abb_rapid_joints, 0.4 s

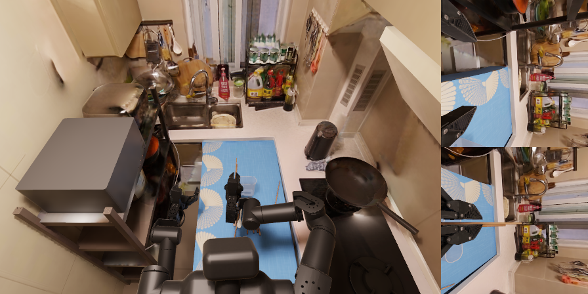R joints -86 -30 110 -113 -89 -20 -87, 575 -45 297, 96 -8 -27, -9 -100 -1, 10. L joints -1 9 0 -119 8 43 -6, 584 220 190, 95 -15 -28, -15 -99 1, 108. Camera -106 -5 1306, 66 3 -75, 2 -100 -3
T_ROB_R: MoveAbsJ [-85.8,-30.2,110.1,-112.5,-89.5,-19.8,-86.7], vmax, fine, tool0;
T_ROB_R: g_MoveTo 9.6;
T_ROB_L: MoveAbsJ [-1.3,8.7,0.0,-119.3,8.5,42.8,-5.5], vmax, fine, tool0;
T_ROB_L: g_MoveTo 108.0;

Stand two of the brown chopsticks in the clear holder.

T_ROB_R: MoveAbsJ [-84.8,-28.6,112.4,-102.2,-78.6,-24.1,-81.3], vmax, fine, tool0;
T_ROB_R: g_MoveTo 0.0;
